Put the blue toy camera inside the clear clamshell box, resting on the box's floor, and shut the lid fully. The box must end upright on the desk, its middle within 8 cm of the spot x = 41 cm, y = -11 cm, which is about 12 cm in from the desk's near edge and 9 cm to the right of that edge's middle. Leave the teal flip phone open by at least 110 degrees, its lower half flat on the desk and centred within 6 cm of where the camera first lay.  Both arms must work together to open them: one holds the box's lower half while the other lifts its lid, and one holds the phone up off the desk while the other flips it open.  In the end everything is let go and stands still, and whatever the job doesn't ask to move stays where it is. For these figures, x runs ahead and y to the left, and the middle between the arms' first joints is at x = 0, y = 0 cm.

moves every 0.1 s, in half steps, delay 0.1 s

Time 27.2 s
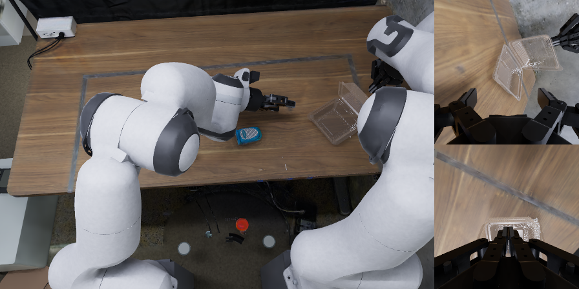C566 R620731400484599505547512413001e578614304 L552743393590544503542417463085e463632315

R508488495 L440494521531544517500
R500492494 L442496523531544519500
R494494496 L442500525533544519500
R492496497 L442502527533544517500
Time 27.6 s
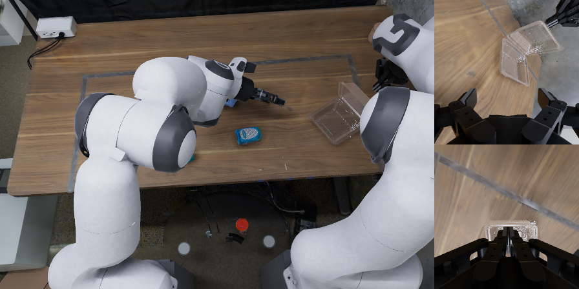C566 R623730400484598507548514414001e579614303 L543741396585551491536430439085e461633316

R494498496 L444506527531544517500
R496500496 L441508529531544517500
R499502494 L441510531531544519500
R499502494 L439510531531542519500
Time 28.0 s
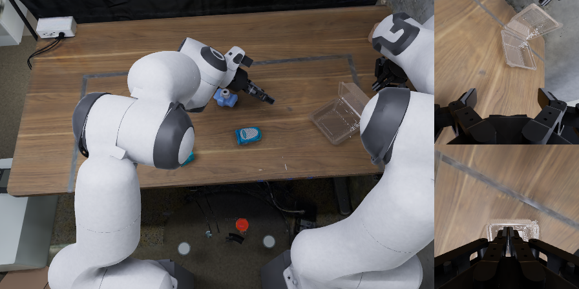C566 R622729400483598507549514414001e579613303 L536741400579559483525444421085e460634318

R498502496 L439510531531542519500
L439510531531544519500
L437510531531544519500
L437510531531544519500
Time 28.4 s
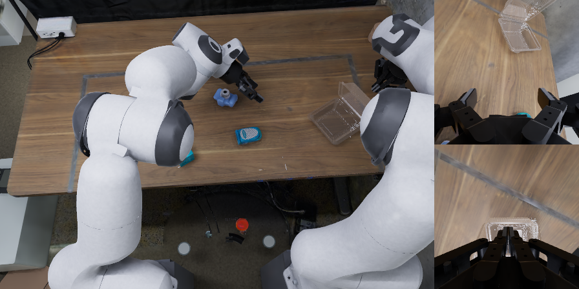C566 R621729399483598507548514414001e579613303 L529741404571567478512458410085e459635319

L437512531531542519500
L431514532530542521500
L427516534530542521500
L414522539530540521500
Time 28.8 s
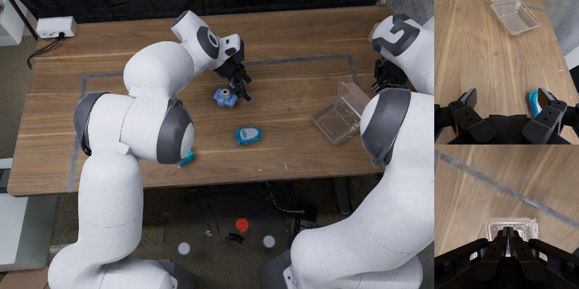C566 R621729399483598507548514414001e579613303 L521742408561576476492476403085e459637320

L406526542529538518500
L421524534521528516500
L423526532519526516500
L427526528517526515500
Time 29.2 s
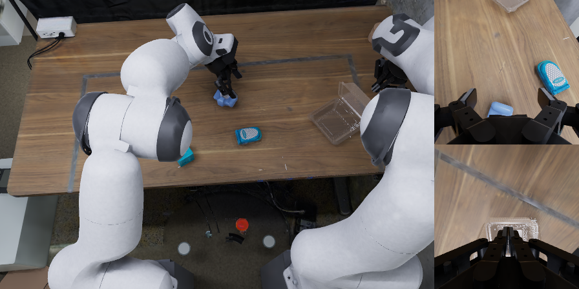C566 R622729399483598507548514414001e579613303 L510746413553582478478488403085e458639322

L430526526517524515500
L446518522513518513500
L450516522513514513500
L454514520511514513500
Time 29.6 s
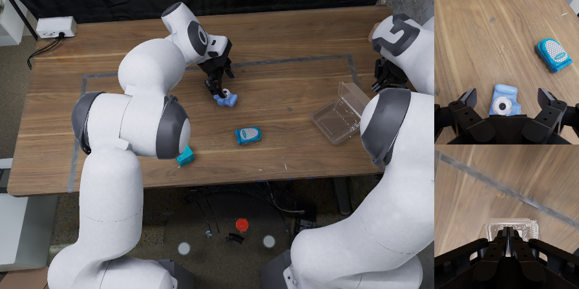C566 R622729399483598507548514414001e579613303 L504749415548585478468494406085e457640323

L454514522511512513500
L456514522511510513500
L458514521511508513500
L460512521511508511500
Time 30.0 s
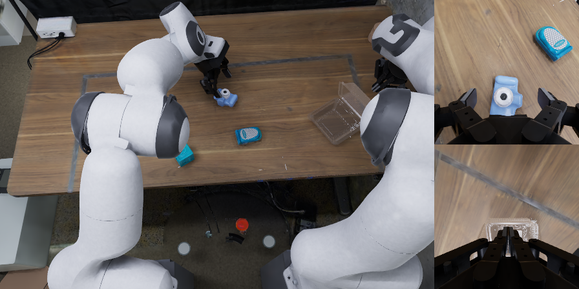C566 R622729399483598507548514414001e579613303 L500750416545587479463497407085e456641324

L460512519509508511500
L460512517509508511500
L463510515507506513500
L469506515505504510500
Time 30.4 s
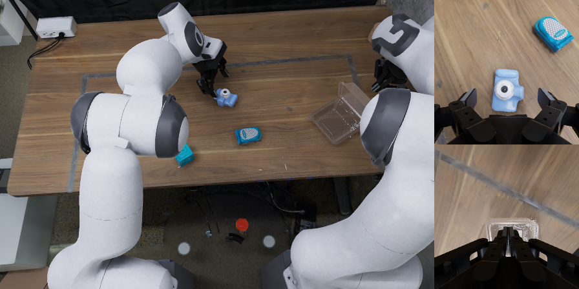C566 R622729400483598507548514414001e579613303 L498751417544588480459500409085e456641324

L475504514505502510500
L477502512505502510500
L477502512503500510500
L477502512503500510500
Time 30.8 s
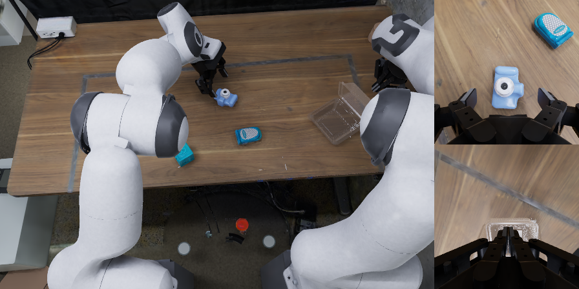C566 R622729400483598507548514414001e579613303 L497752418543588480458500409085e456641324

L483502511501500508500
L489500507
L496502504
hold
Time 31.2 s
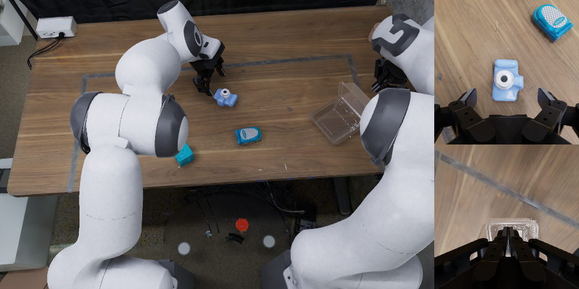C566 R622729400483598507548514414001e579613303 L495752419540590481457500410085e455641324

hold
hold
hold
hold
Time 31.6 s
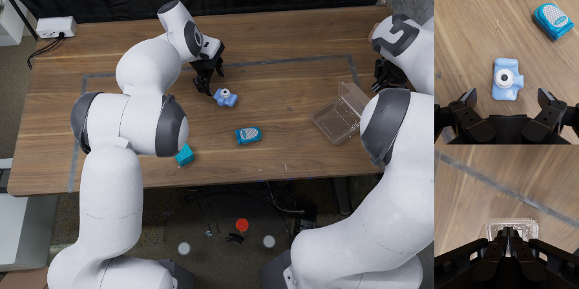C566 R622729400483598507548514414001e579613303 L495752419539590481458499409085e456642324

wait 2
L508520495500508500500
L513540489500516500500
L515542489500518498500
L519548492502514498500
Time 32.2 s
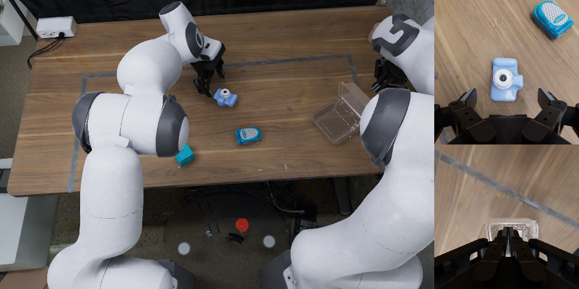C566 R622729400483598507548514414001e579613303 L495755418538590479455498411085e456643325

L516546495502510496500
L512536497502508498500
L512530497504506498500
L512526499504506498500
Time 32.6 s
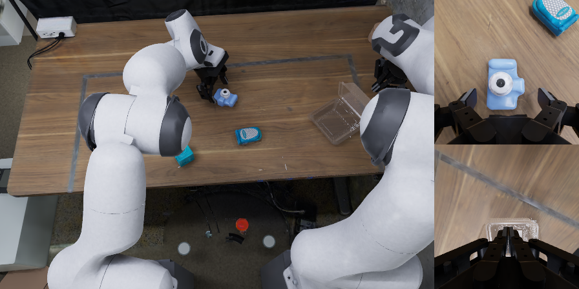C566 R622729400483598507548514414001e579613303 L497761417537590478453497412085e457646327

L510522499504506496500
L510520497504506496500
L508520499504506496500
L508516499504504496500
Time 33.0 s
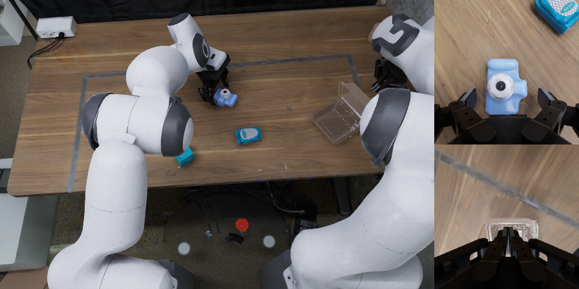C566 R622729400483598507548514414001e579613303 L498765416537590478453498412085e457648328

L508514499502504496500
L510514497502504496500
L508510499502504496500
L508506501504504496500
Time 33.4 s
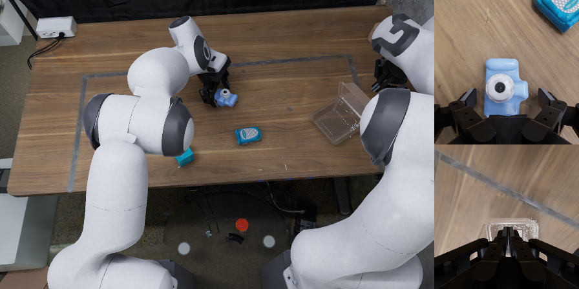C566 R622729400483598507548514414001e579613303 L499767416537590477453497412085e458649328

L506502502504504496500
L506500502504504496500
L506500500504504496500
L506500500504504496500
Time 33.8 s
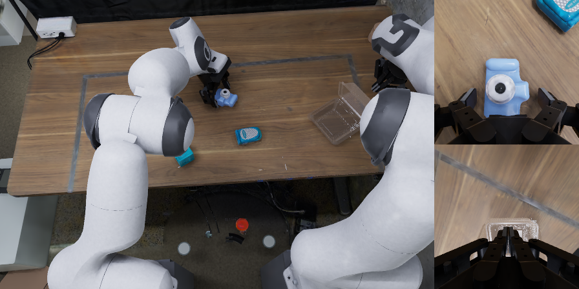C566 R622729399483598507548514414001e579613303 L499767416537590478452498412085e458649328

L504500498
L504502498
L502502496
L502502496
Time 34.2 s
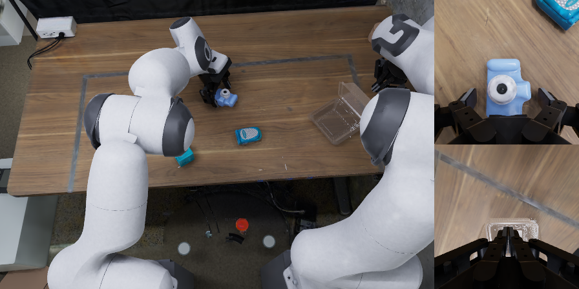C566 R622729399483598507548514414001e579613303 L499767416537590479451500413085e458649328

L502500496
L502500496
hold
hold
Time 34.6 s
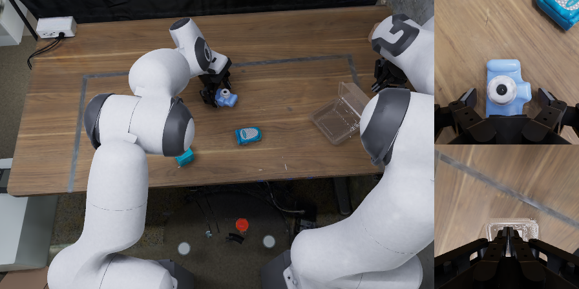C566 R622729399483598507548514414001e579613303 L500768416538590479451500413085e458649328

hold
L500496498
L498496500
L498496498500500500460
L498496498500500500460
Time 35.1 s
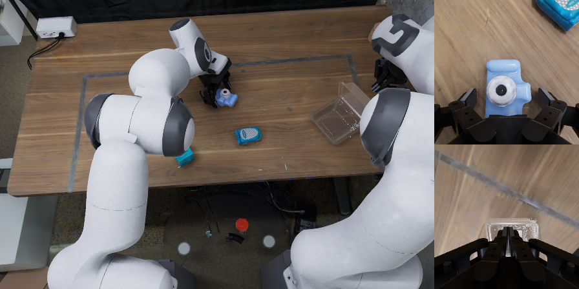C566 R622729399483598507548514414001e579613303 L500768416538590479451500413085e458649328

L498496498500500500460
L498496498500500500460
L498496498500500500460
L498498498498500500460
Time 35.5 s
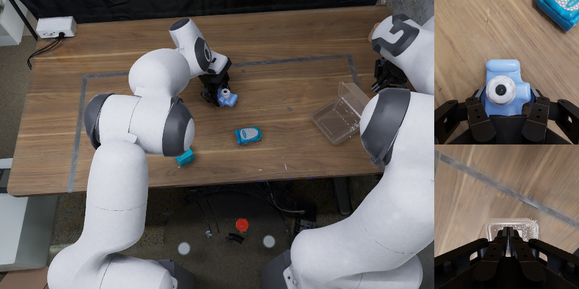C566 R622729399483598507548514414001e579613303 L500768416538590479451500413056e458649328

L498496500500500500460
hold
hold
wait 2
L500466500
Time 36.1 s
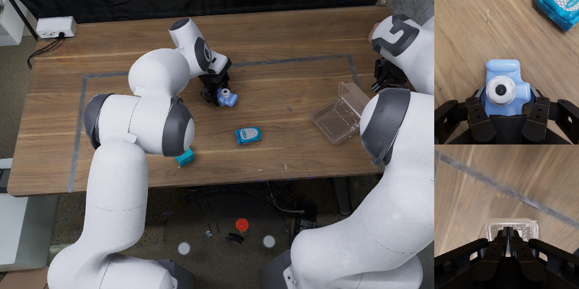C566 R622729399483598507548514414001e579613303 L500767416538590479451500413056e458649328

L500432500
L502406496
L503390492
L524402482496490504490
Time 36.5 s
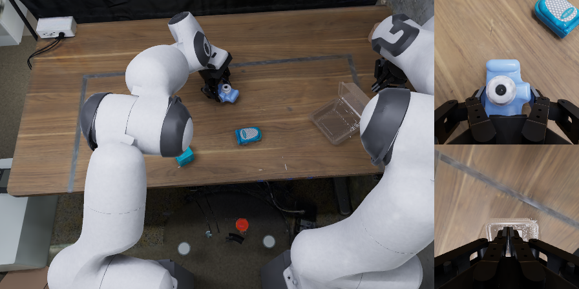C566 R622729399483598507548514414001e579613303 L501757417540590480450503413056e458644325

L542422473496482504490
L567458465494476505490
L586484461496472504490
L595502464496468504490
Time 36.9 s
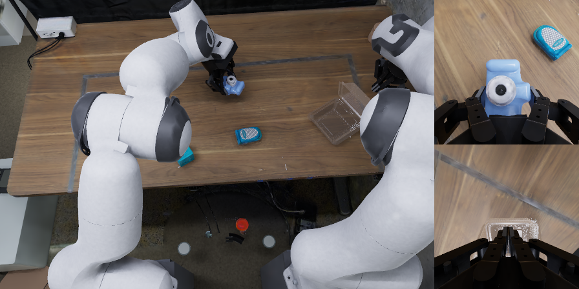C566 R622729399483598507548514414001e579613303 L507746414541590482456501410056e458637321

L597508464498466504490
L595506466498466502490
L593502470498466502490
L562498479498474502490
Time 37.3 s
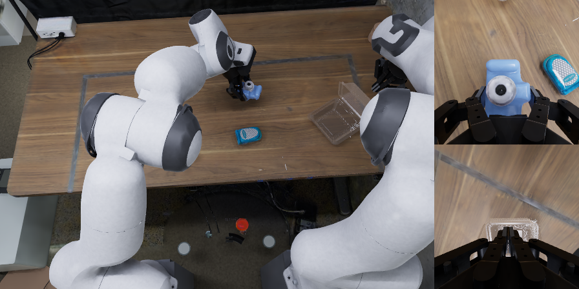C566 R622729400484598507548514414001e579613303 L523747408542590488472501404056e464634316

L562496479498474502490
L568496480498472500490
L582496477498468500490
L566498481498476500490
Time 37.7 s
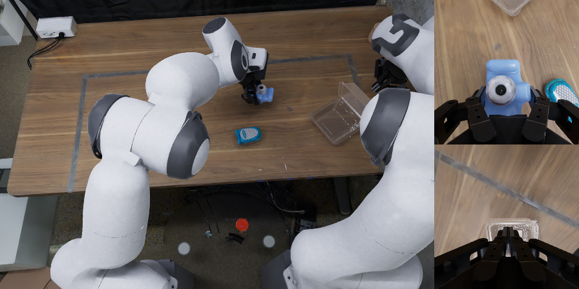C566 R622729400484598507548514414001e579613303 L533747405543590493484500401056e468633314

L572498478498476502490
L576496478498474500490
L586496477500470500490
L568496482500476500490
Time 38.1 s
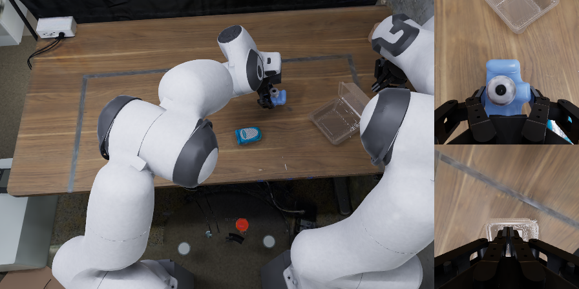C566 R622729400484598507548514414001e579613303 L542747402544590497493500400056e472633311

L572498480498476500490
L576498478498474500490
L586498479498470500490
L567498486500476500490
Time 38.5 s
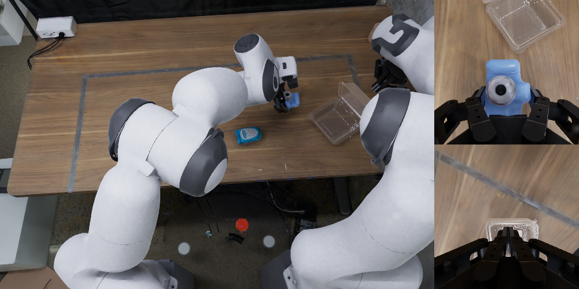C566 R622729400484598507548514414001e579613303 L553747398544590502505500400056e476633309

L574502484500476500490
L575506486500472502490
L586508485500468502490
L569510492500476502490
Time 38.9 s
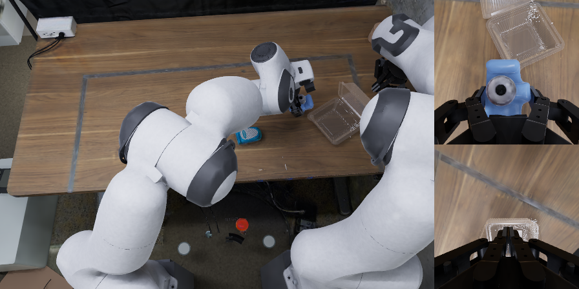C566 R622729400484598507548514414001e579613303 L563745394544590507517500401056e481633305

L577514492500478502490
L581518495500476502490
L591518498502472502490
L598522498504472502490
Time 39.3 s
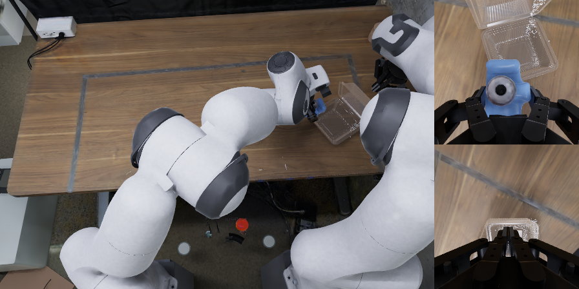C566 R622729400484598507548514414001e579613303 L573745389543590511528498404056e486634302

L596526498504476504490
L586528503504480504490
L561524513504486502490
L551522518504488502490
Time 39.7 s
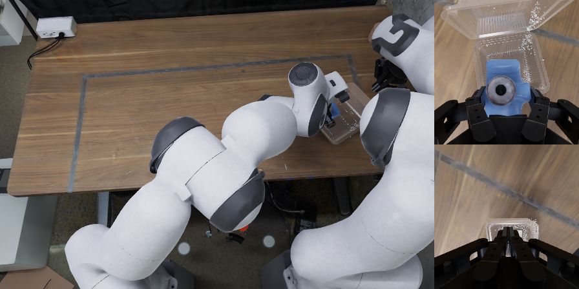C566 R622729400484598507548514414001e579613303 L585747385541590516540498408056e493637298

L545522518504488502490
L545520516504488502490
L545518512504490502490
L545518510506492502490
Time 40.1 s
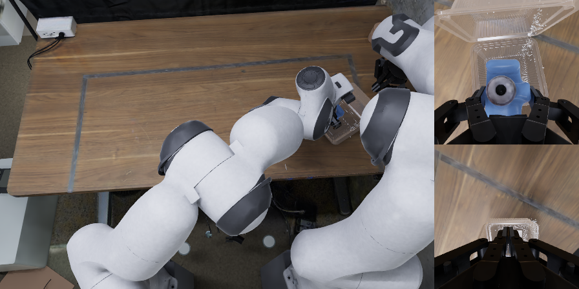C566 R622729400484598507548514414001e579613303 L588748385540590517544497410056e496640297

L543518512506492504490
L541518511506492504490
L541518511504492502490
L537516511504494502490
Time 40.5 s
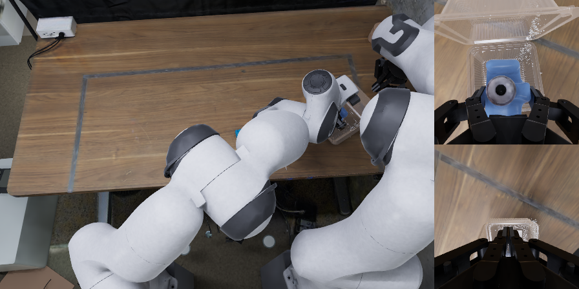C566 R622729400484598507548514414001e579613303 L591749384539590519547498412056e498641296

L531516515504496502490
L527514516504498502490
L523512516
L523512514
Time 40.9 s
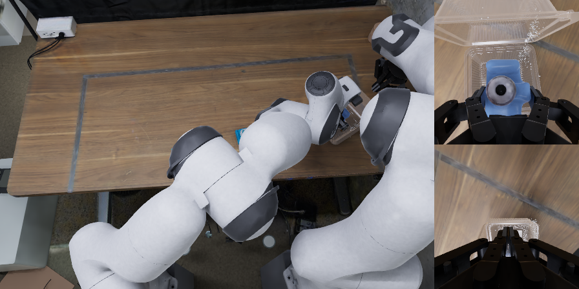C566 R622729400484598507548514414001e579613303 L592749384539590519548498412056e499643296

L523512514
L521510512
L519506510
L513500507
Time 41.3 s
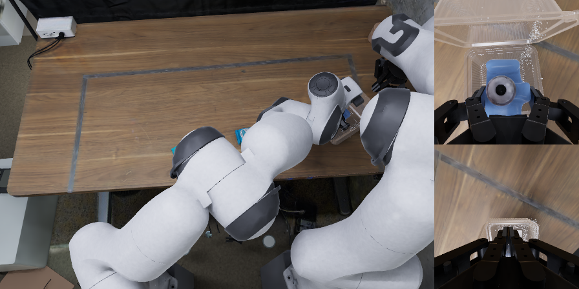C566 R622729400484598507548514414001e579613303 L594751385538590520548499413056e500645296

L508496505
L500494500
L496494498
L494496496
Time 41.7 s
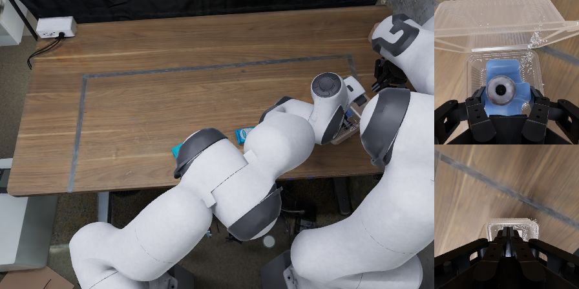C566 R622729400484598507548514414001e579613303 L596751386539590521549500413056e501647297

L494496496
L495496494
L496496496
L496496496
L496496496
L496496496
L496496496
L496498496
L494500498
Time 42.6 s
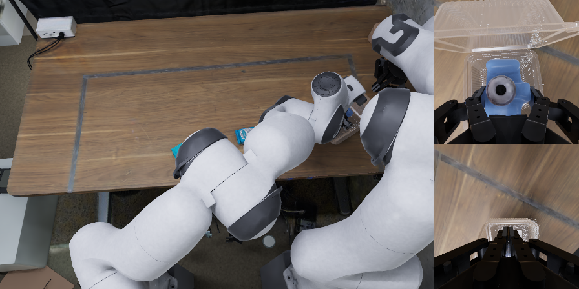C566 R622729400484598507548514414001e579613303 L596751386539590521549499413056e501646297

L494500498
L496502498
hold
hold
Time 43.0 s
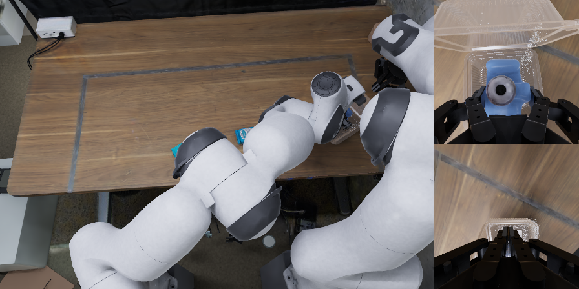C566 R622729400484598507548514414001e579613303 L595751386538590521549499413056e501646297

hold
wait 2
L503520506502494500490
L507542511502490500490
L507540513502490500490
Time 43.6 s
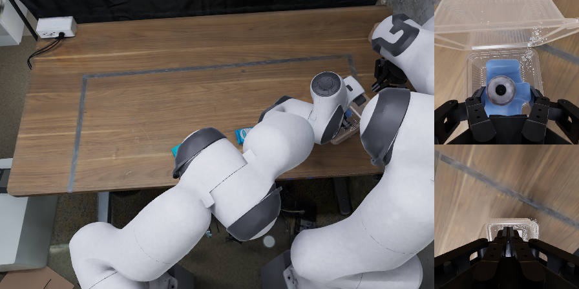C566 R622729400484598507548514414001e579613303 L594751385538590520550499413056e501646297

L511552515504492500490
L513556517504494500490
L516554519504494498490
L518550522504496498490
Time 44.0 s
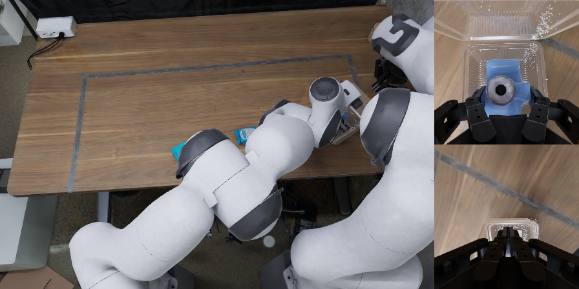C566 R622729400484598507548514414001e579613303 L593758385536591521553498415056e502649297

L520542520506498499490
L522536520504498496490
L523532518504498496490
L523532518504498496490
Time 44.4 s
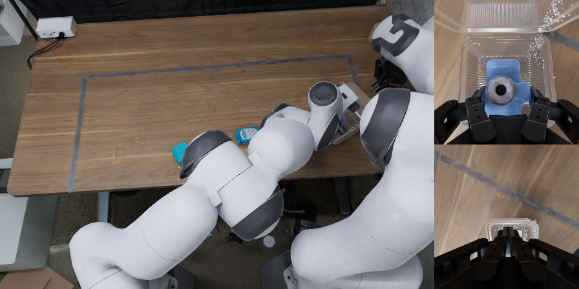C566 R622729400484598507548514414001e579613303 L593762385535591521553499415056e504651298

L523528516504498496490
L523528516504498496490
L523528516504500496490
L521522516504500494514
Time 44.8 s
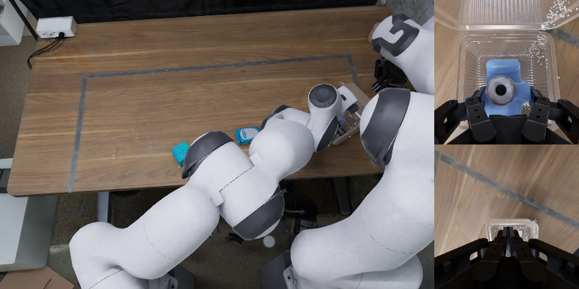C566 R622729400484598507548514414001e579613303 L593764386535591522554500416056e504653298

L521520514504500494510
L521516514502500494510
L519514516502500496507
L519514516
